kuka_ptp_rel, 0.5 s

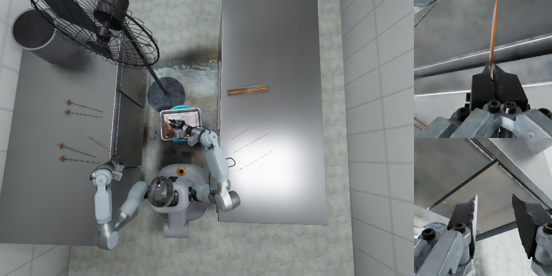R joints -60 -60 48 98 100 24 -44, 463 -8 955, 38 85 -36, 69 0 72, 29. L joints 13 72 -17 -121 -47 -27 73, 243 394 813, 44 24 -87, -82 50 -28, 3. Camera 238 -254 2109, 11 1 -99, 3 -100 0

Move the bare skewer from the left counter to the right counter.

R: GRIP(29.7)
L: PTP_REL {A1 -0.15, A2 -0.37, A3 0.82, A4 -2.25, A5 1.58, A6 1.29, A7 -2.07}
L: GRIP(0.0)
